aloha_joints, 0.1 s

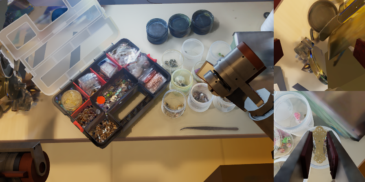R joints 142 -80 -133 -97 9 125 78, 478 -280 104, 37 -38 -85, -70 -71 1, 16. L joints -120 -107 85 -103 23 131 -127, 473 414 116, -1 0 -100, 68 73 -1, 84. Camera 63 5 986, 42 -1 -91, -3 -100 0
[-2.095, -1.870, 1.491, -1.789, 0.393, 2.283, -2.217, 1.00, 2.471, -1.405, -2.321, -1.692, 0.150, 2.187, 1.362, 0.19]

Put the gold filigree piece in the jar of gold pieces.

[-2.095, -1.870, 1.491, -1.789, 0.393, 2.283, -2.217, 1.00, 2.439, -1.398, -2.340, -1.666, 0.145, 2.134, 1.376, 0.03]
